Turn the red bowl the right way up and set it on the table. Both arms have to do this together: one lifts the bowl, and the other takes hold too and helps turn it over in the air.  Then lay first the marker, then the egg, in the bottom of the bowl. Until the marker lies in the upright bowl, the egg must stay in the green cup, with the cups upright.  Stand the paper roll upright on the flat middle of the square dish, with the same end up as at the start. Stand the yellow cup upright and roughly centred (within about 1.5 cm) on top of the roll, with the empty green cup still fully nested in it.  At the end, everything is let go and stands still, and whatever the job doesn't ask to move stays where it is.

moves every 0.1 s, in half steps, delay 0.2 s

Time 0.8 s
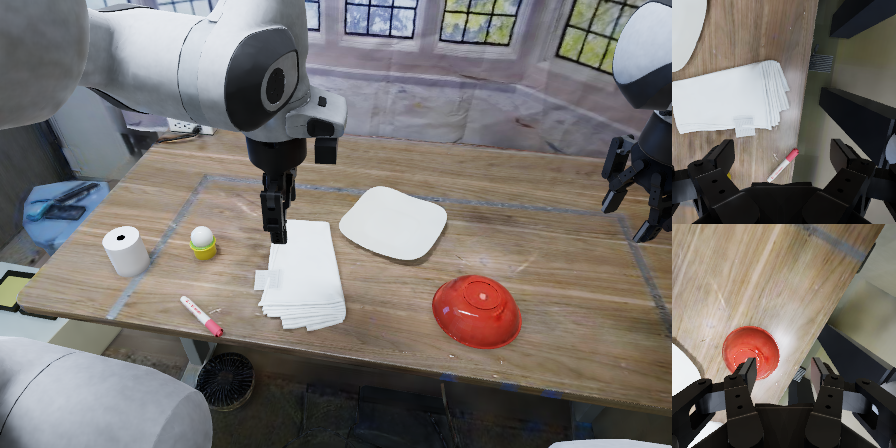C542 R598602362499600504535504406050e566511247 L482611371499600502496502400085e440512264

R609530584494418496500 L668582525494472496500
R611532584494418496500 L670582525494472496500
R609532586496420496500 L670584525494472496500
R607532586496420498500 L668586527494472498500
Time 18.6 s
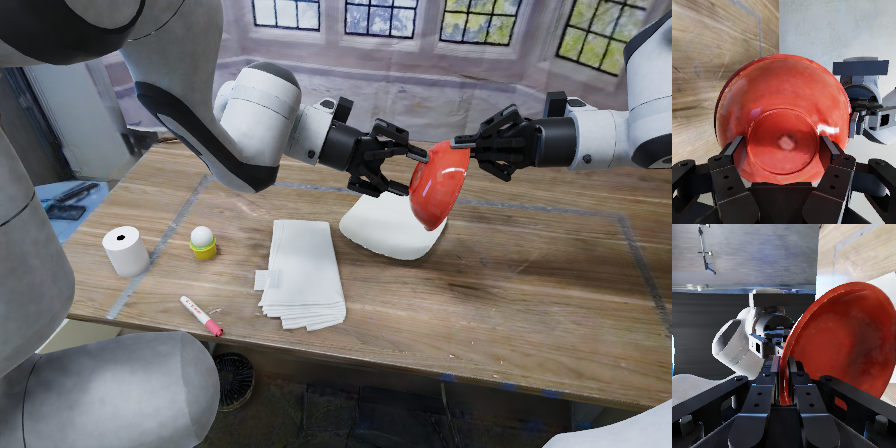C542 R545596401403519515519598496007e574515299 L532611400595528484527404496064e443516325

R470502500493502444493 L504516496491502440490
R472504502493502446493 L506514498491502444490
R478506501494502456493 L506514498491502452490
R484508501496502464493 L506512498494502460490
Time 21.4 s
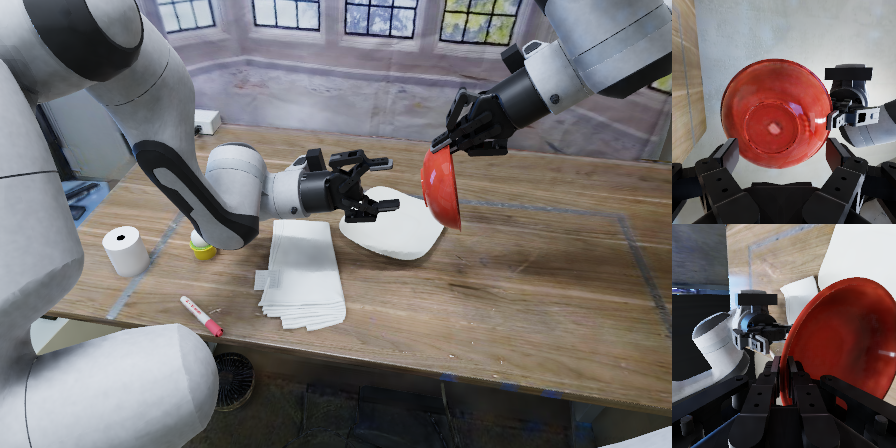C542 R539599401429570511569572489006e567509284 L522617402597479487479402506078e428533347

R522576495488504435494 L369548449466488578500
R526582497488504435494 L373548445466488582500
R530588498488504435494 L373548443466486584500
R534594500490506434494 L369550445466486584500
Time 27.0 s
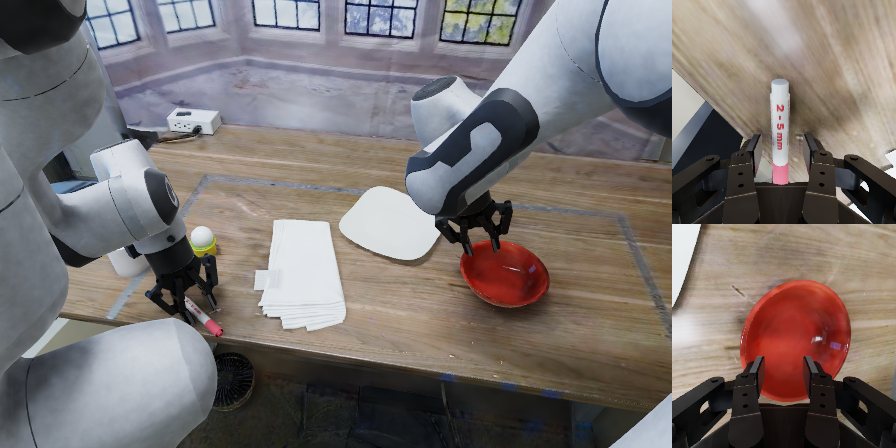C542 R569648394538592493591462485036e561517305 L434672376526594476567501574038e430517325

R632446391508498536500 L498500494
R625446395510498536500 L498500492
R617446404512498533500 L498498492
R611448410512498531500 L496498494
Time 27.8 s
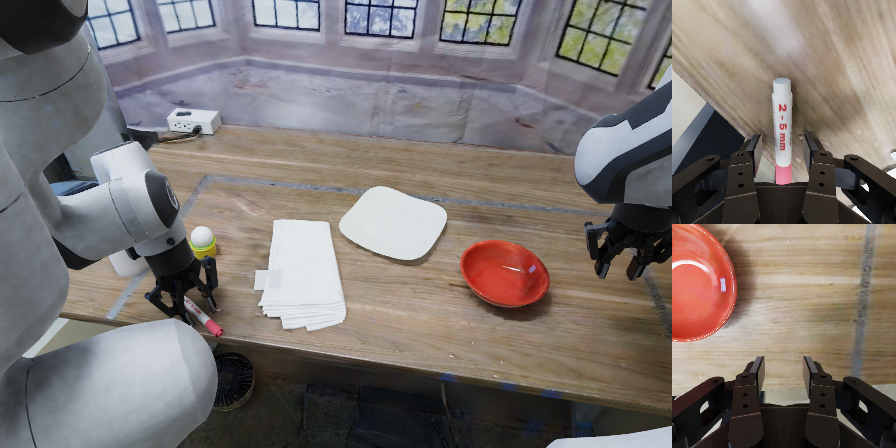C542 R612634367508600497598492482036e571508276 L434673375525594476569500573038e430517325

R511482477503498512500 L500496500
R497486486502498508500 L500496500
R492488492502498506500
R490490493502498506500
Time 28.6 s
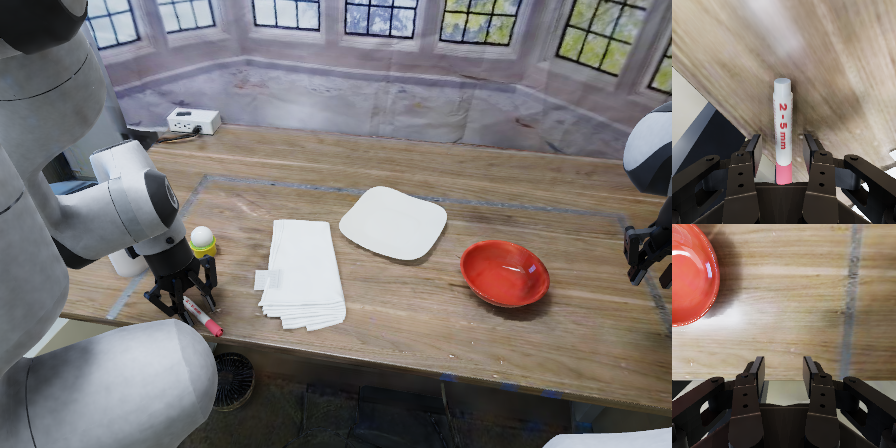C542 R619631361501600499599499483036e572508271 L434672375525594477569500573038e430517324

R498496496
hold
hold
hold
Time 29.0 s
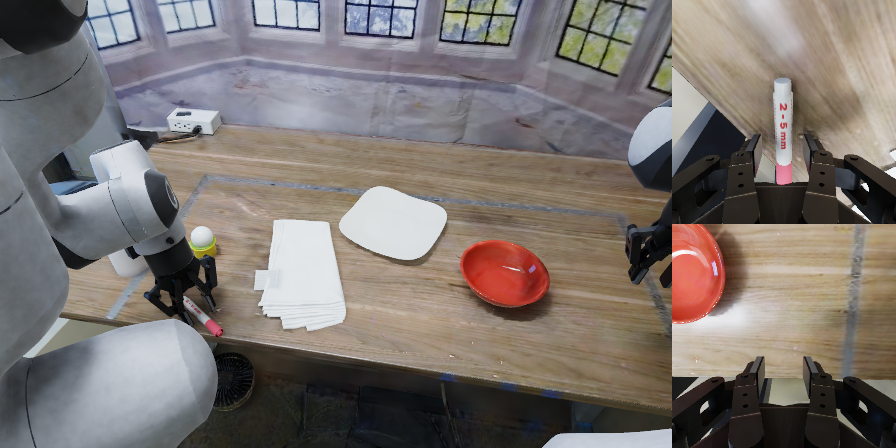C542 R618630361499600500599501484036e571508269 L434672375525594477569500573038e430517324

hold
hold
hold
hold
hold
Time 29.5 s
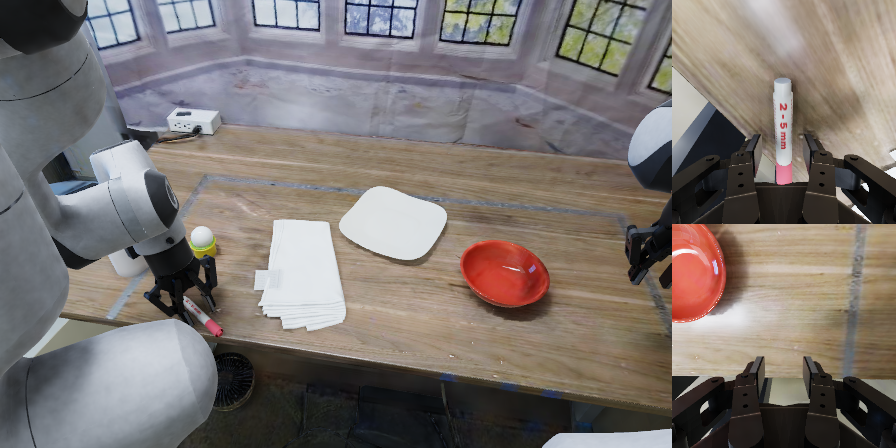C542 R618630360499600500599501484036e571508269 L434672375525594477569500573038e430517324

L502500500500498498462
L502498500500498498462
L502498500500500498465
L500500500500500500474
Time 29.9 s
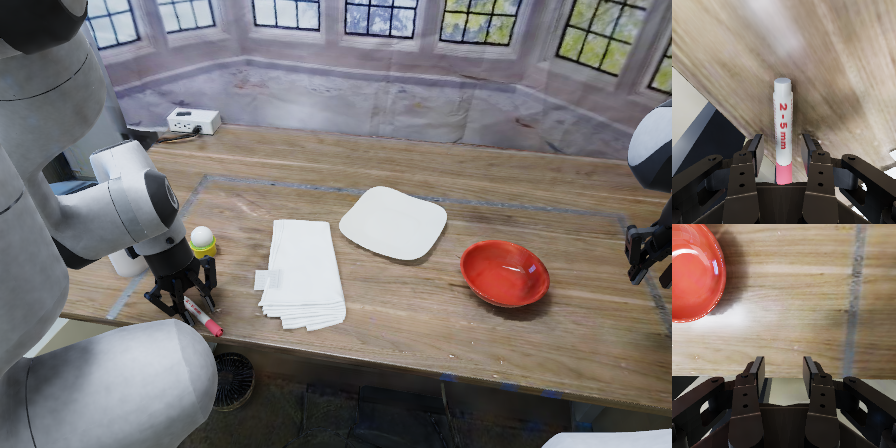C542 R618630360499600500599501484036e571508269 L434672375525594477568500573031e430517324

L500500500500500500482
L500500500500500500485
L500480500500500500485
L500460500500500500485
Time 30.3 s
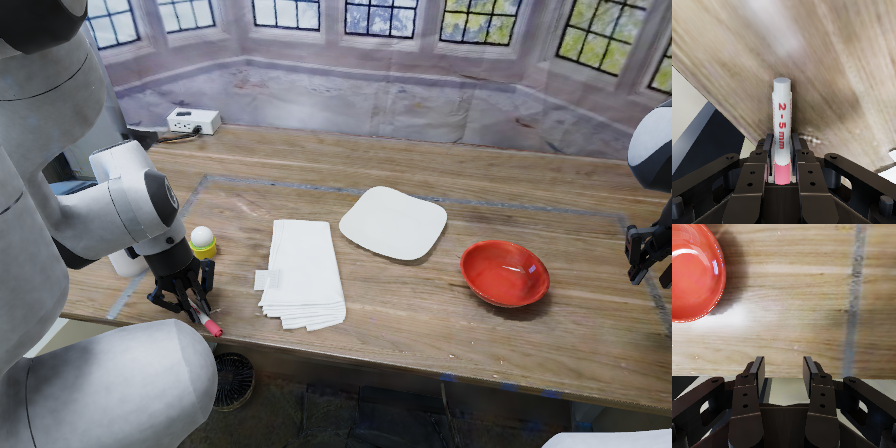C542 R618630360499600500599501484036e571508269 L434672375525594477568500573015e431516324

L524430503500502500490
L546404508500504500490
R502498502 L599414515502510502490
R502498504 L639434521502512502490
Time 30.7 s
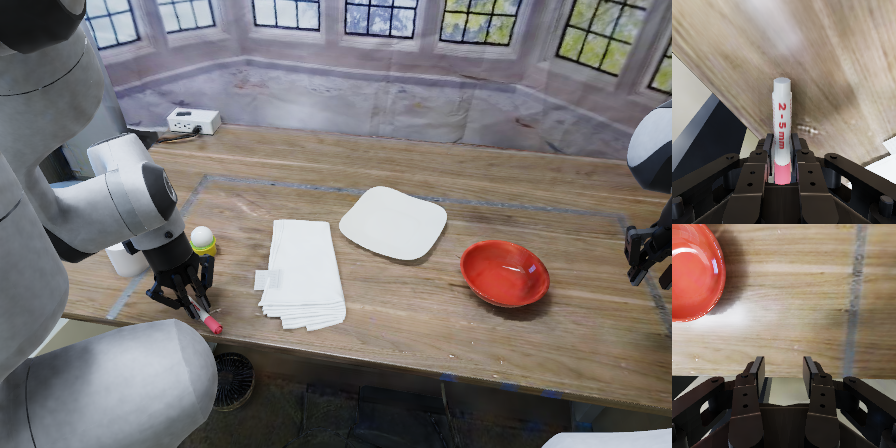C542 R618631360499600500599501484036e571508269 L435667375526593476569500573015e433515321

R502498504 L669458521500514504490
R502498504 L679474518500516502490
L677482522498514502490
L674482529498514500490
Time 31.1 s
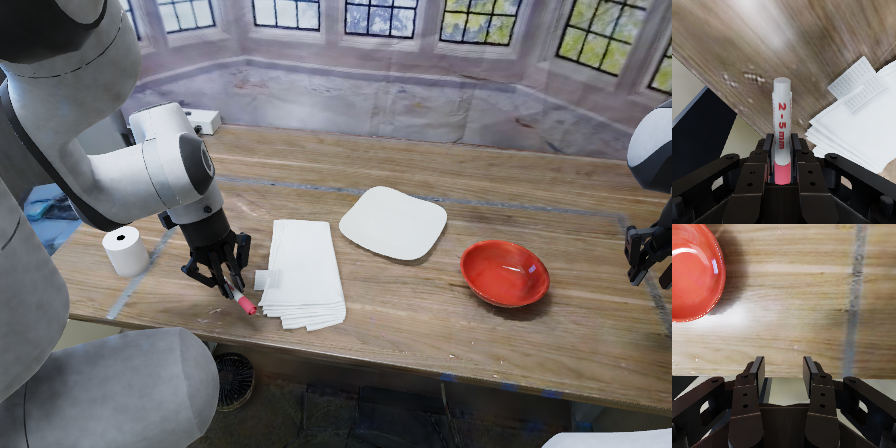C542 R618630360499600500599501484036e571508269 L456657378524594475574499568015e441511313

L674484535498512500490
L676488539498512498490
L678492540496514498490
L678494540496514498490
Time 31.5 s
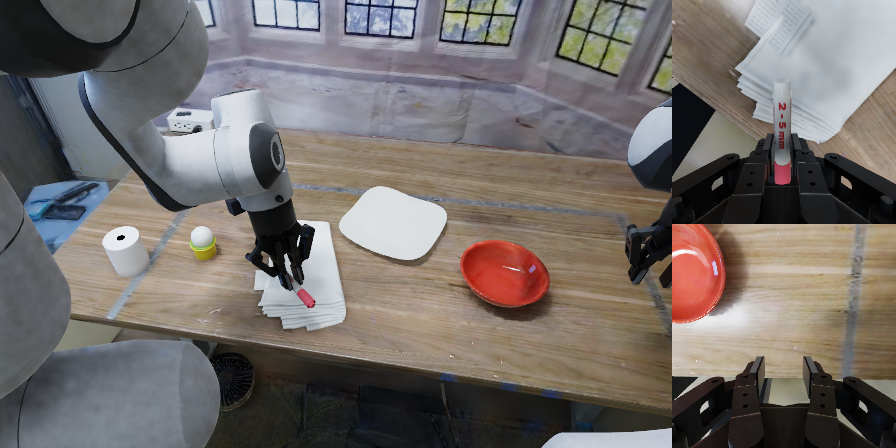C542 R618630361500600500599500484036e571508269 L482653380520594474579500561015e447512314

L679496542496514500490
L679498544496514500490
L681500544496516500490
L683500546494516500490
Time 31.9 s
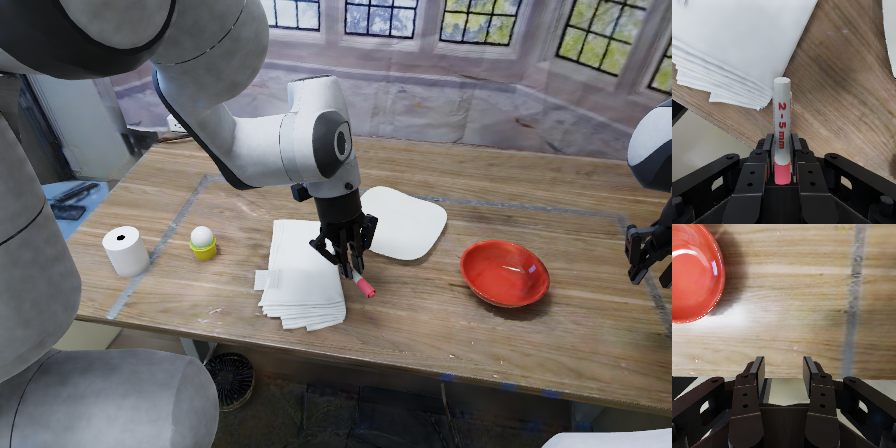C542 R618630361500600500599500484036e571508269 L509650383519594473584499554015e451515320

L683500548494514500490
L685502550496514500490
L681504552496514500490
L679504552496514502490
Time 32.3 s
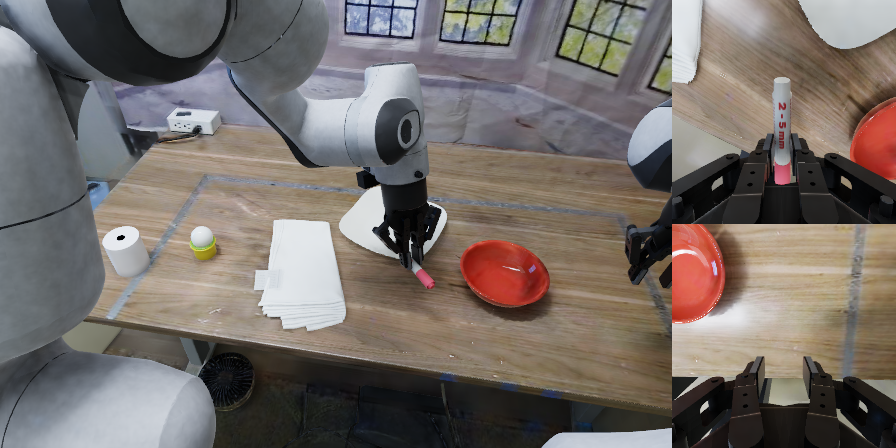C542 R618630361500600500599500484036e571508269 L536647385516594471589499546015e458521330

L667510553496512502490
L659516556498510504490
L629546551498508504490
L605574546500506504490
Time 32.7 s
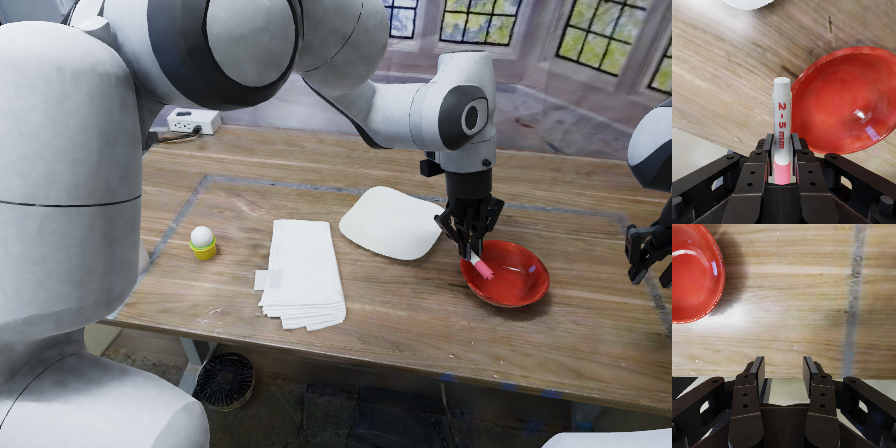C542 R618630361500600500599500484036e571508269 L562644388514594468592499538015e469532339

L564598541
L536608534
L514598531
L508584530
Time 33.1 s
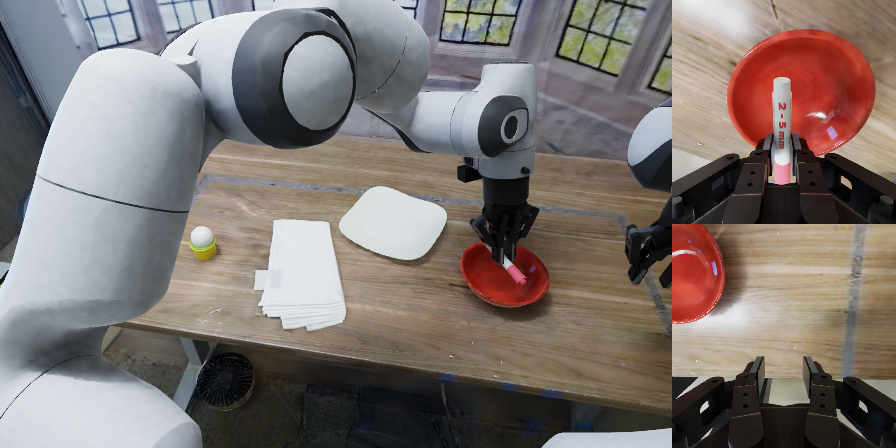C542 R618630361500600500599500484036e571508269 L576652390512594467594500534015e479544345

L508564530
L509550528
L511534527506500498490
L513524525506500498490
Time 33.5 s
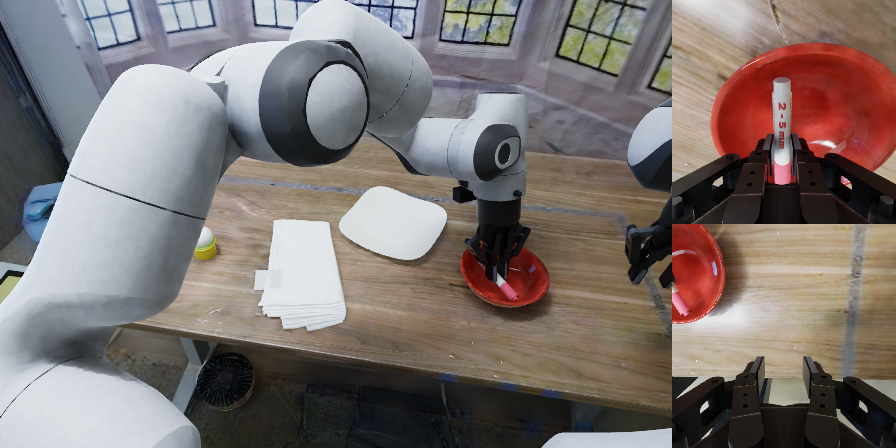C542 R618630361500600500599500484036e571508269 L575663390511593465594502535015e482550348

L511516527506500498490
L511514525506500498490
L511514525506502498490
L509516524506502498490
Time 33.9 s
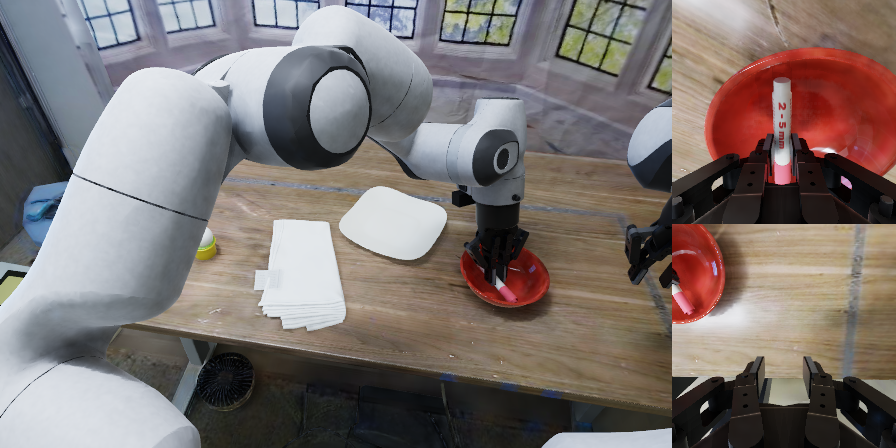C542 R618630361500600500599500484036e571508269 L576665390511593465594502535015e482552349

L509514522
L507512514
L504506508
L502502504
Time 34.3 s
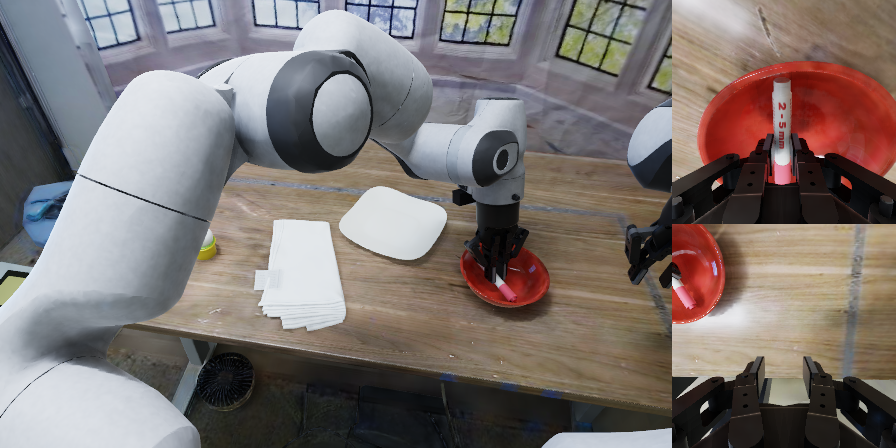C542 R618630361500600500599500484036e571508269 L576666393512594467594501535015e483553350

hold
hold
hold
hold
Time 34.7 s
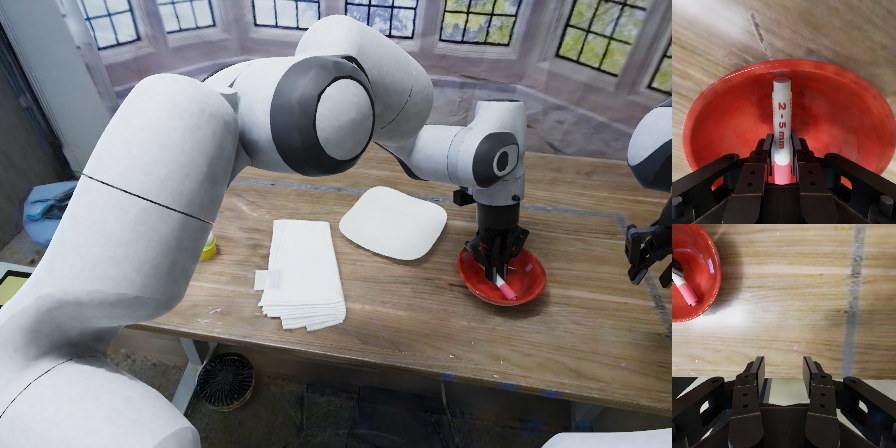C542 R618630361500600500599500484036e571508269 L577667394512594467594500534015e483554350

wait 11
L498498498500500500535
L498498498500500500535
L498498498500500500535
L498498498500500500527
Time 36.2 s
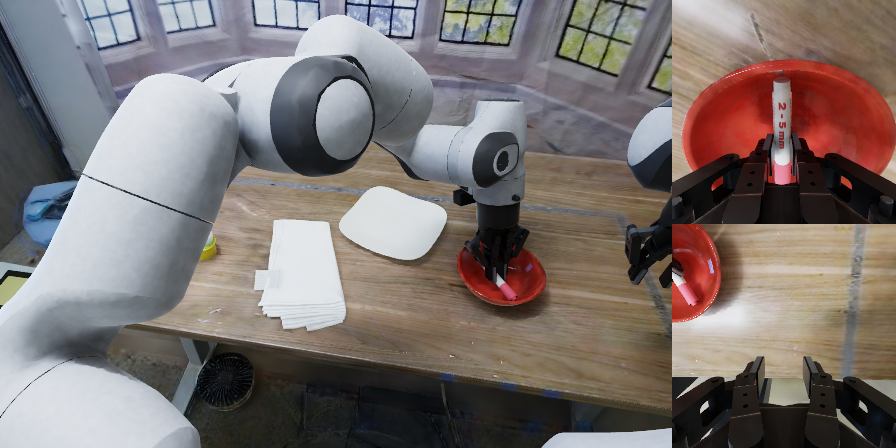C542 R618630361500600500599500484036e571508269 L577667394512594467594500534019e483554350

L498480498500500500519
L498462498500500500510
L490424499
L480392497
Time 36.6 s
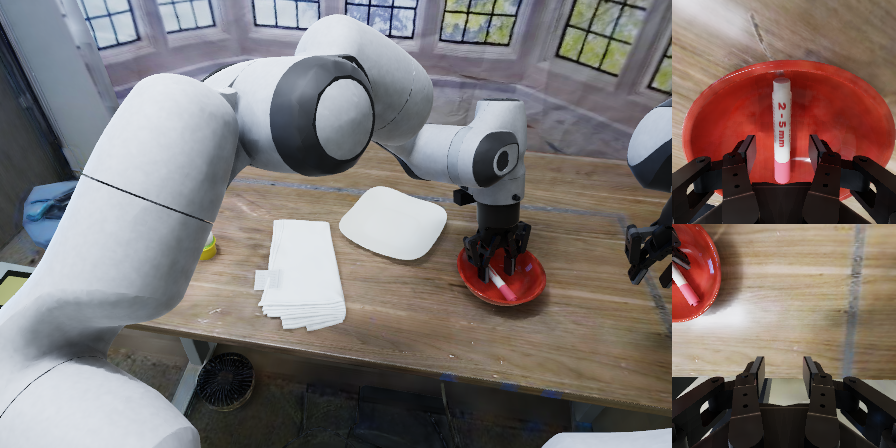C542 R618630361500600500599500484036e571508269 L577666394512594468594500534049e483554350

L436390499500502502500
L396400502502502502500
L352434504504504504500
L324464503504506504500
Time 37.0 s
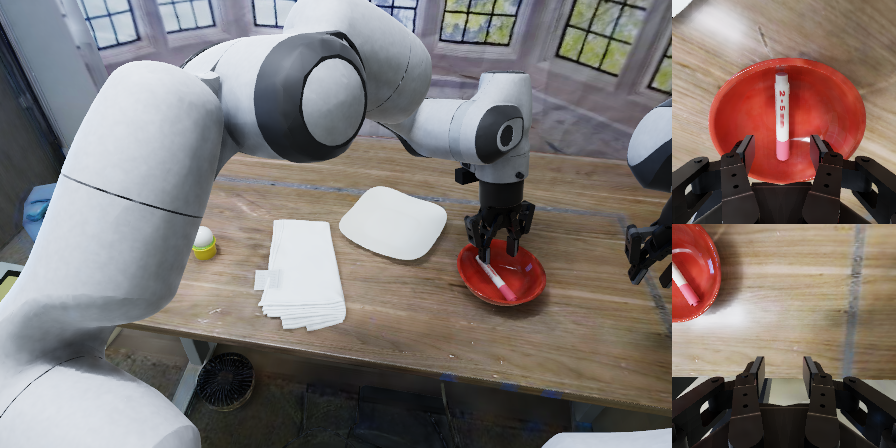C542 R618630361500600500599500484036e571508269 L575654397512595471594499533050e480547347

L312484504504506504500
L314494504506506502500
L320494504508506500500
L326492501510508499500
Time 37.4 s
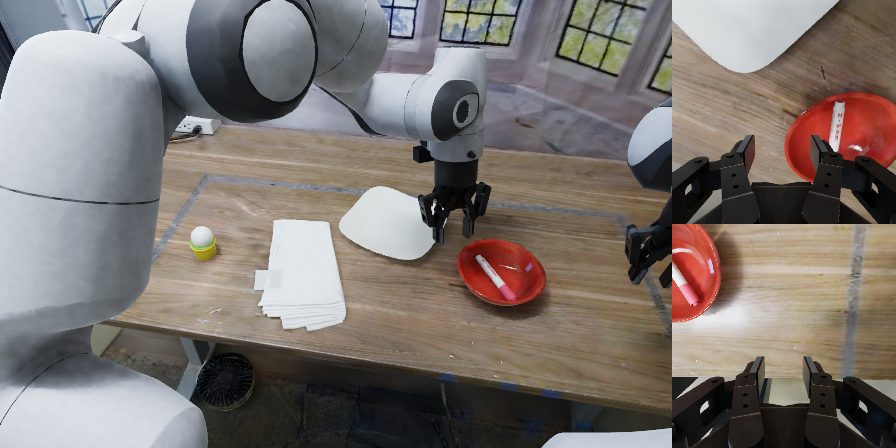C542 R618630361500600500599500484036e571508269 L550648402508596474595501530050e469534342

L328488503512508499500
L330486503512508499500
L330486505512506499500
L332488507512506499500
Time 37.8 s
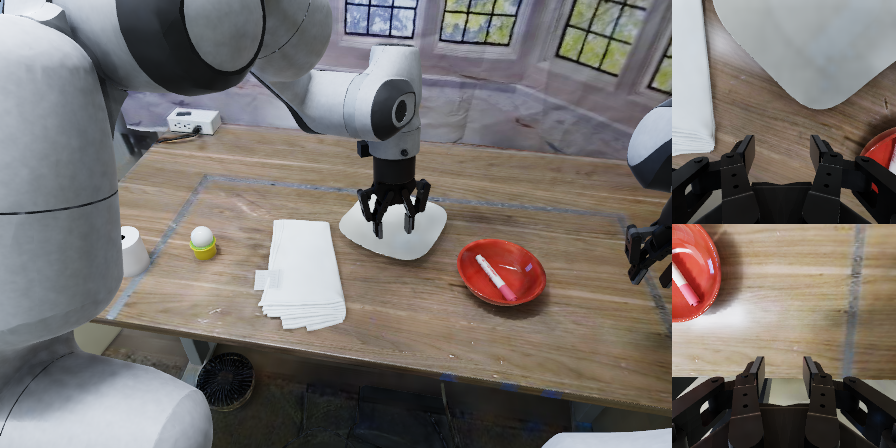C542 R618630361500600500599500484036e571508269 L523648406505597478597501525050e459525336

L332490509512508499500
L334490511512508499500
L336490513512508499500
L337492515512508499500
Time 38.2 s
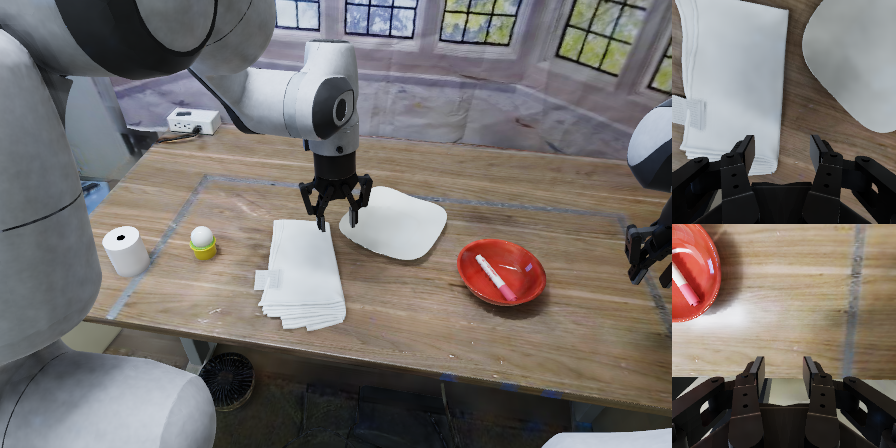C542 R618630361500600500599500484036e571508269 L496647409503599484598500521050e452519329

L337492517512510501500
L337492519514510501500
L337494521514510501500
L339494521512510501500
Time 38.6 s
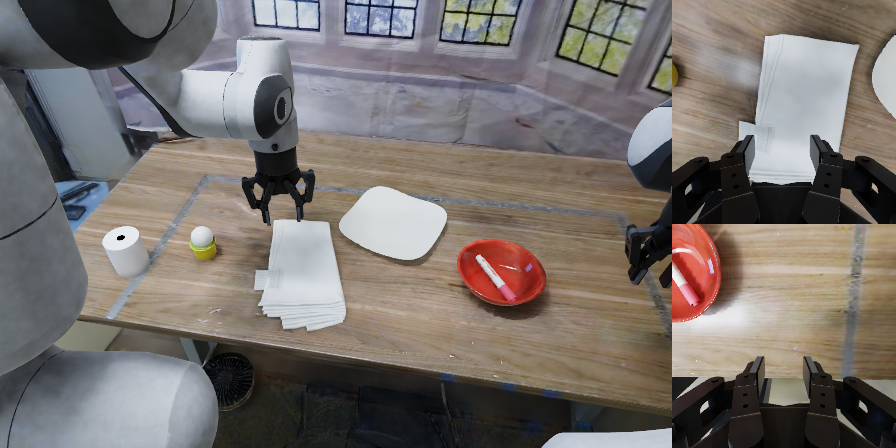C542 R618630361500600500599500484036e571508269 L469646413503599489598499518050e446516325

L343494520512510503500
L347494522512510503500
L373506521510508503500
L397520518508508502500
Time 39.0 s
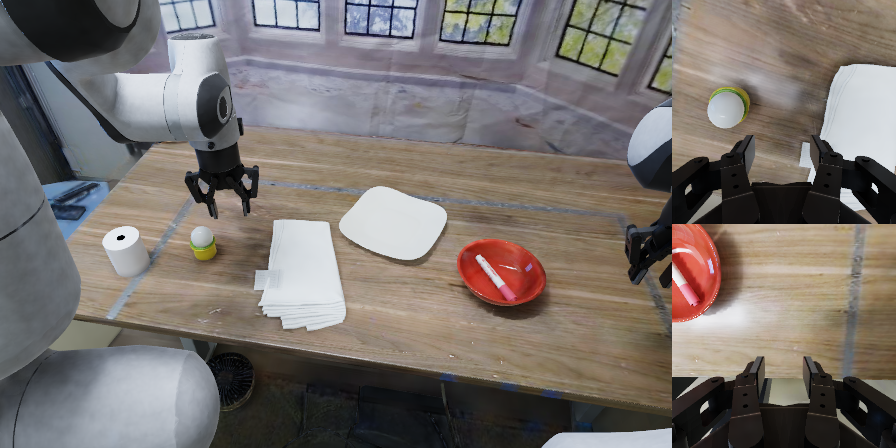C542 R618630361500600500599500484036e571508269 L443645417501600495599499513050e440515323

L441534513506506502500
L475546511
L497542510
L505532510
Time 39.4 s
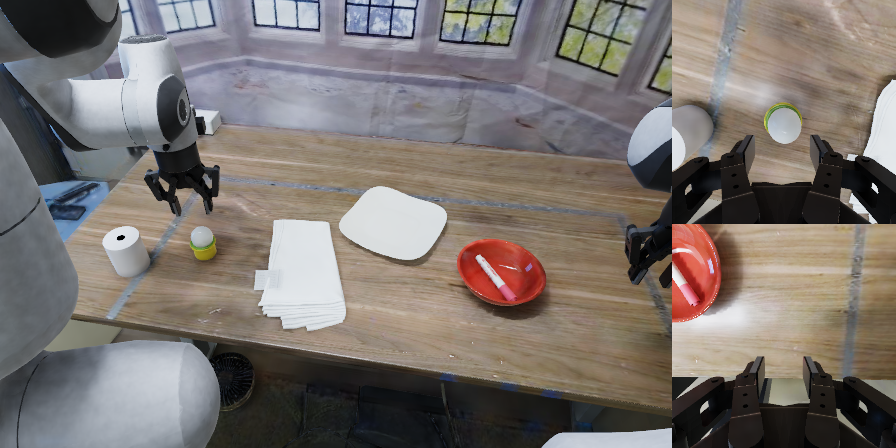C542 R618630361500600500599500484036e571508269 L426646418500600499599500510050e437515323

L505520510
L505512510
L505508510
L504506508
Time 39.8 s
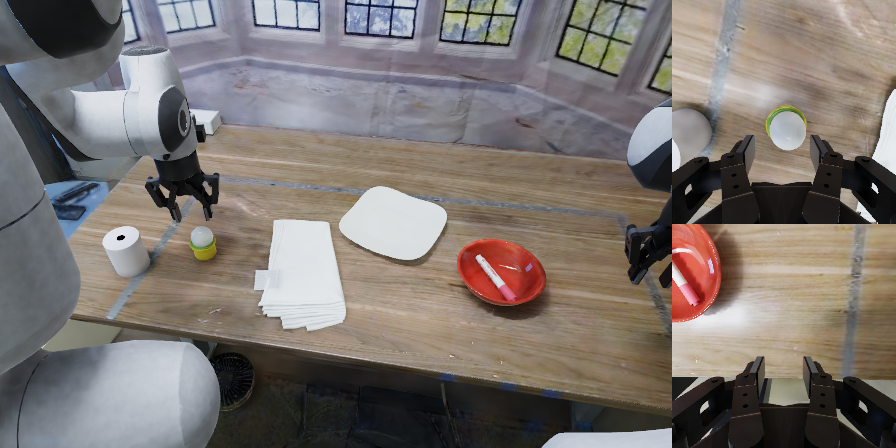C542 R618630361500600500599500484036e571508269 L426650418500600500600500510050e436516325

L502504508
L500502506
L500500506
L500500504
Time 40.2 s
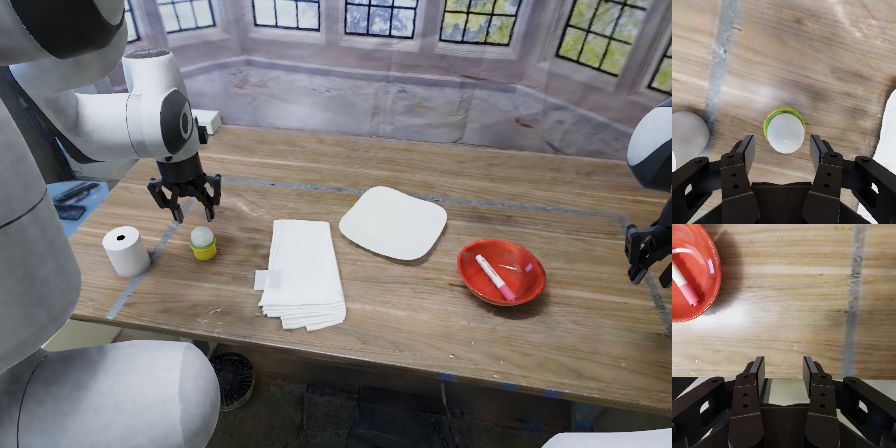C542 R618630361500600500599500484036e571508269 L426651419500600500600500509050e436517326

hold
hold
hold
hold
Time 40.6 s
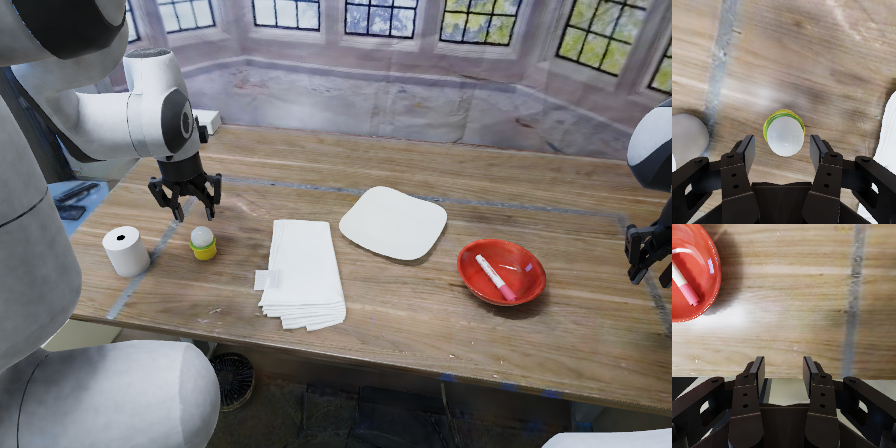C542 R618630361500600500599500484036e571508269 L426651420500600500600500509050e436517327

L500498498500498500518
L500498498500498500518
L502512494500498500516
L504524492500500500507
L505540490
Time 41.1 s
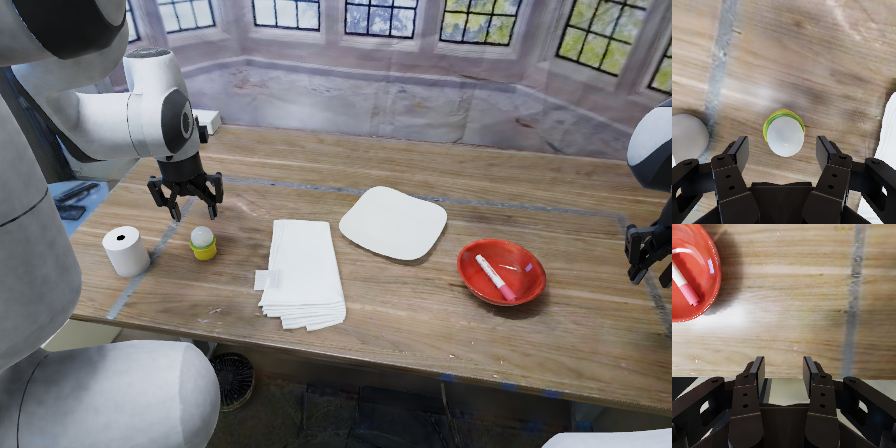C542 R618630361500600500599500484036e571508269 L426651420500600500600500509065e436517327

L507552490
L505554490
L504552492
L504542494
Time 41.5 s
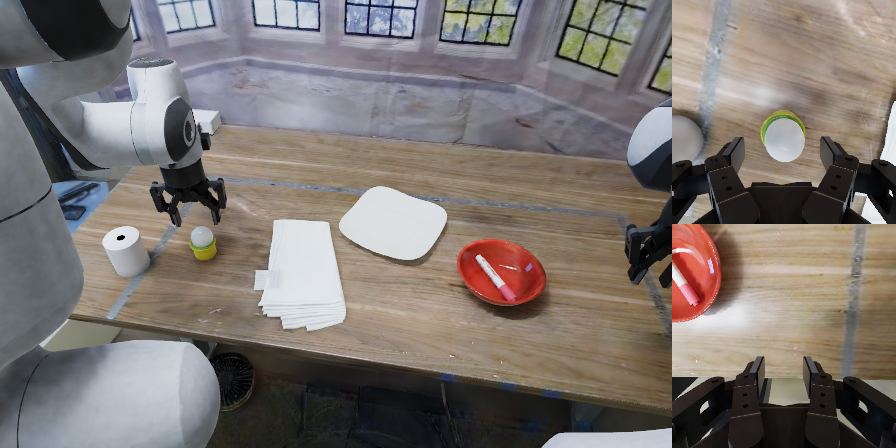C542 R618630361500600500599500484036e571508269 L427656419500600499600500509068e436519329

L502532494
L502518496
L502508496
hold
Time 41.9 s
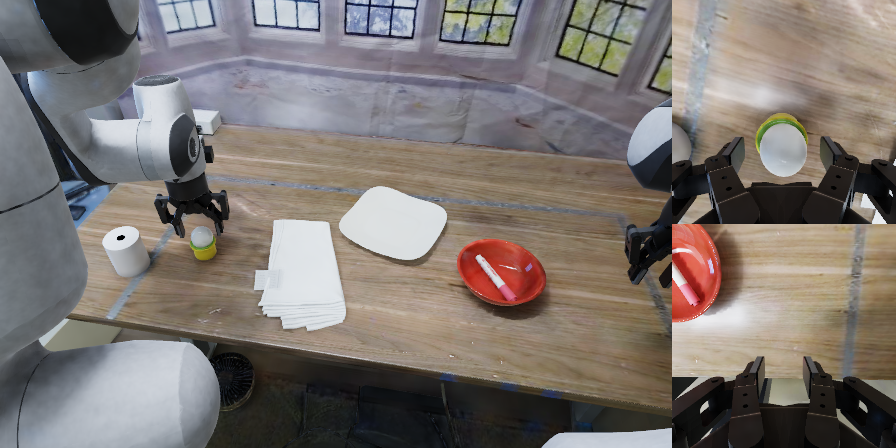C542 R618630361500600500599500484036e571508269 L427662419500600499600500509068e435521333

hold
hold
hold
L500500496
L498500494
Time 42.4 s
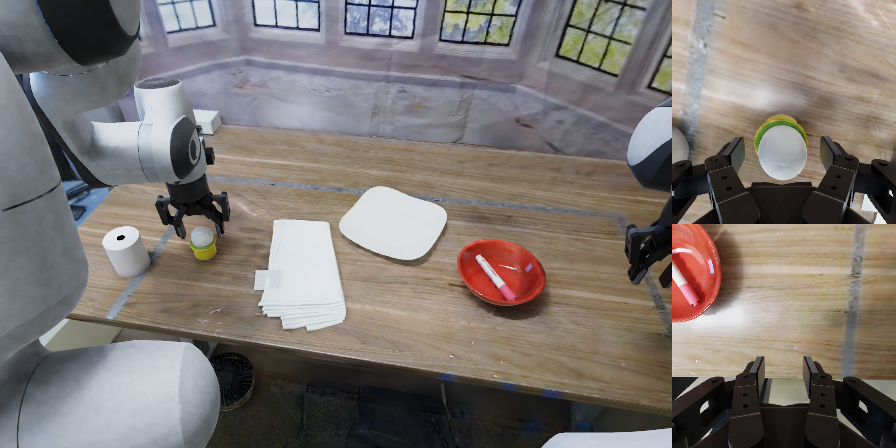C542 R618630361500600500599500484036e571508269 L427663419500600499600500509068e435521334

L498500494
L496498494
L498496496
L498496498
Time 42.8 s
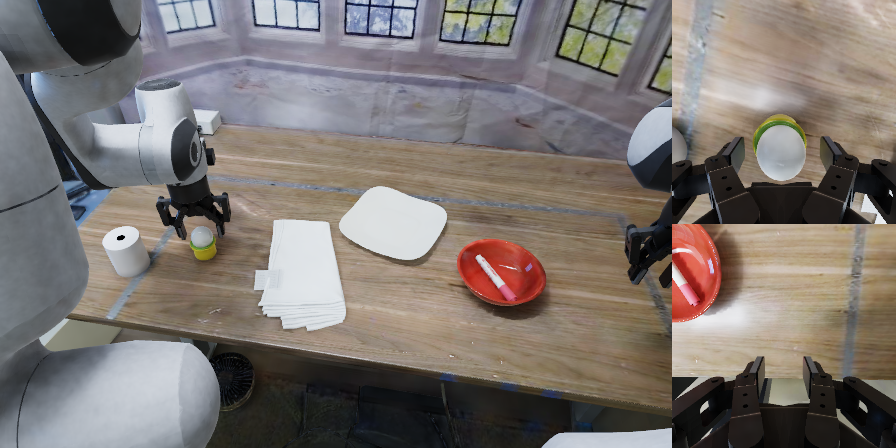C542 R618630361500600500599500484036e571508269 L427663418500600500600500509068e435521334

L500496498
L500496498
L500496498
L500496498
L500496498
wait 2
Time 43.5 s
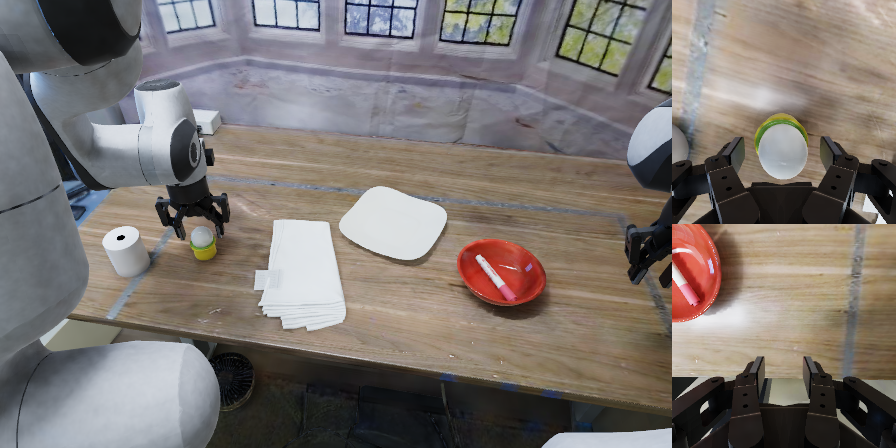C542 R618630361500600500599500484036e571508269 L427663418500600500600500509068e435521334

hold
hold
hold
L500500500498500500460
L500500500498500500460
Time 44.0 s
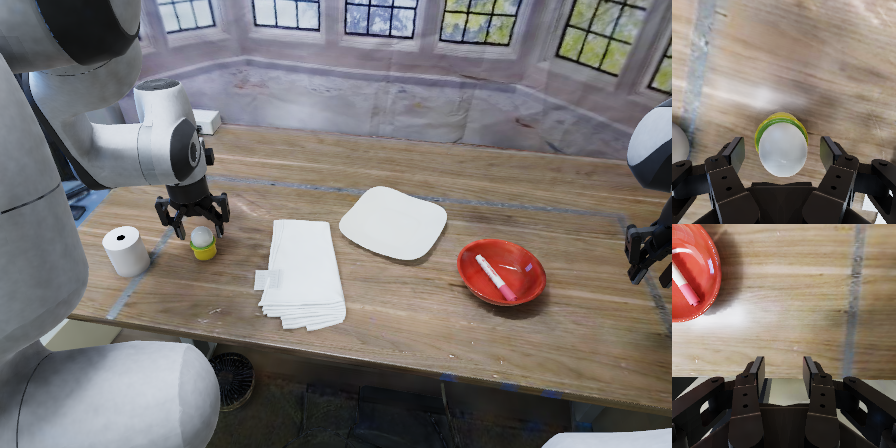C542 R618630361500600500599500484036e571508269 L427663418500600500600500509068e435521333

L500500500498500500460
L500500500498500500460
L500500500498500500460
L500500500498498500460
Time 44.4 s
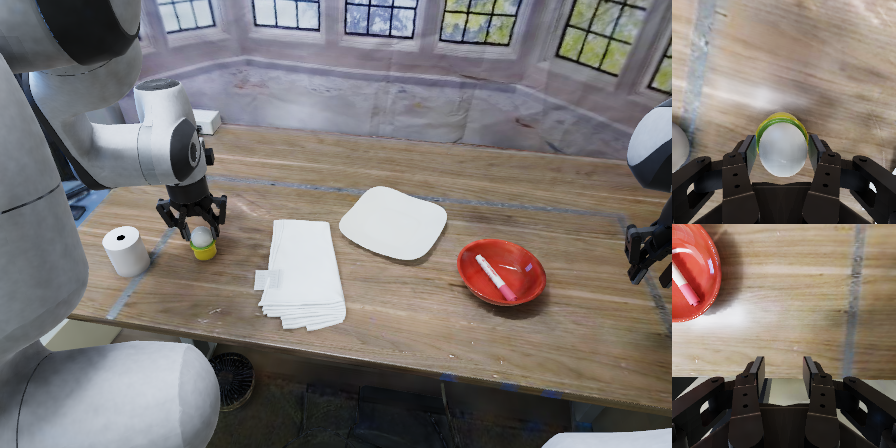C542 R618630361500600500599500484036e571508269 L427663418500600500600500509044e435521333

L500500500498498500460
L500500500498500500460
L500482502
L500462502
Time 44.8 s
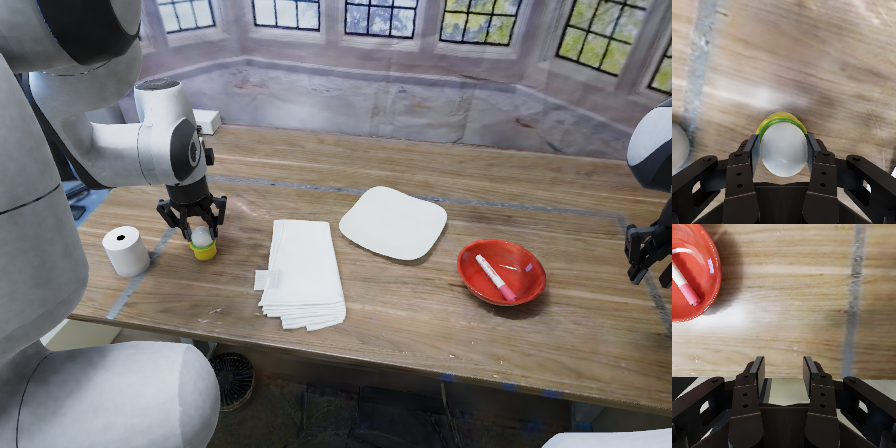C542 R618630361500600500599500484036e571508269 L427663418500600500600500509041e435521333

L512426503500502500490
L524396503502506500490
L574402496502516500490
L618420488502526498490
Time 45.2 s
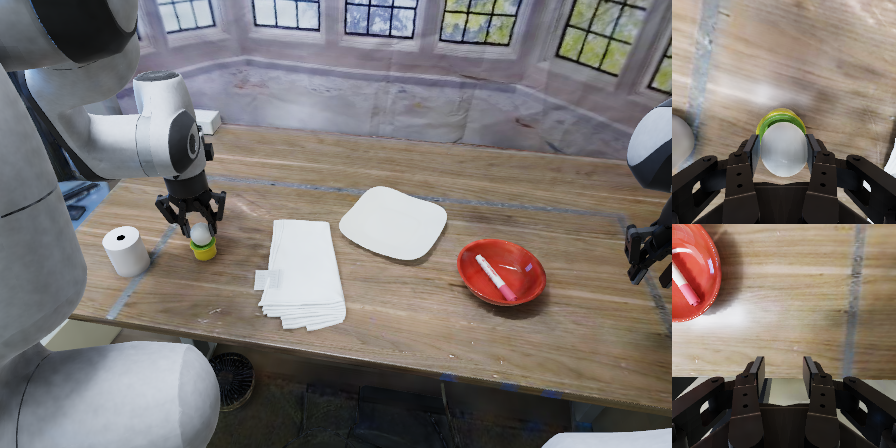C542 R618630361500600500599500484036e571508269 L428658418500600498600501509041e436519330

L657454480502536498490
L675480473502540498490
L679496468500542498490
L673500469500542498490
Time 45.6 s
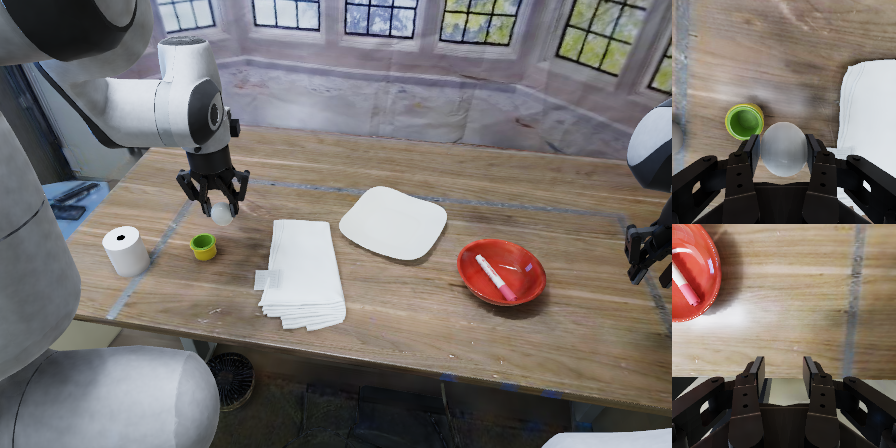C542 R618630361500600500599500484036e571508269 L444646418499600499600501496041e441515322

L667498471500542500490
L665496475502542500490
L665494479502540500490
L669494485502540498490
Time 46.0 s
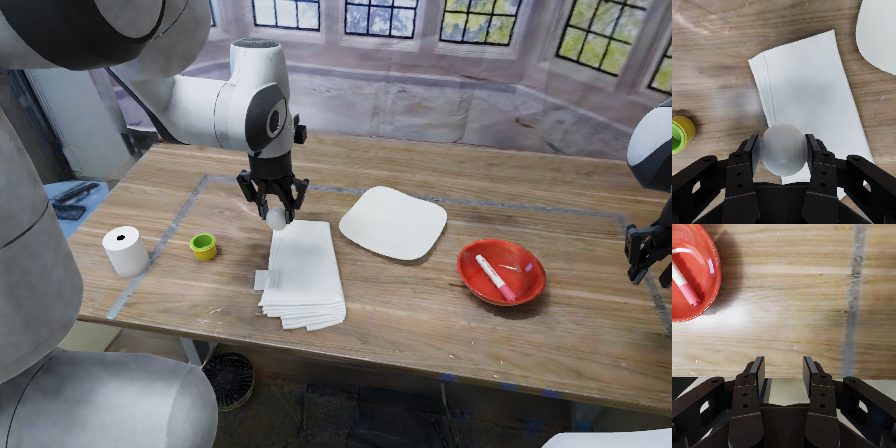C542 R618630361500600500599500484036e571508269 L472645413500600499596500473041e447514321

L672496491500540498490
L674500495498540498490
L678506496498540498490
L680510498498540498490
